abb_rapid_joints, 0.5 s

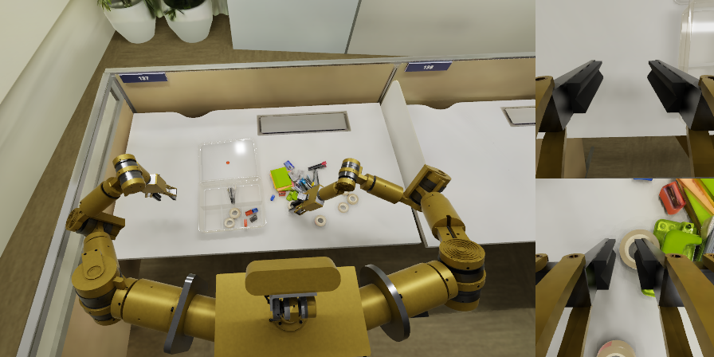R joints -40 62 33 -94 55 76 0, 408 -93 32, 16 41 -90, 93 -38 0, 21. L joints 25 46 -44 -108 -70 117 -65, 432 443 152, 13 -1 -99, -1 -100 1, 50. Camera -86 43 1266, 46 -2 -89, -5 -100 -1
T_ROB_R: MoveAbsJ [-40.0,61.9,32.6,-94.1,55.2,76.4,-0.3], vmax, fine, tool0;
T_ROB_R: g_MoveTo 20.9;
T_ROB_L: MoveAbsJ [25.5,46.1,-43.6,-108.1,-70.4,116.7,-65.0], vmax, fine, tool0;
T_ROB_L: g_MoveTo 50.5;

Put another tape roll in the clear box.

T_ROB_R: MoveAbsJ [-40.3,62.1,32.3,-94.3,54.4,76.2,0.0], vmax, fine, tool0;
T_ROB_R: g_MoveTo 0.0;
T_ROB_L: g_MoveTo 51.6;
